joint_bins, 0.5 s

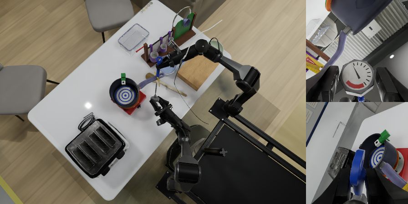R joints 4 98 -94 68 53 -20, 445 -93 335, 50 79 -34, 35 -55 -76, 16. L joints -57 105 -52 -54 -61 -106, 367 25 211, 99 -14 -1, 11 67 73, 47. Camera 216 227 1154, 16 -19 -97, -77 -64 0

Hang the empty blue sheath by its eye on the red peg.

128 128 128 128 128 128 0 128 128 128 128 128 128 6
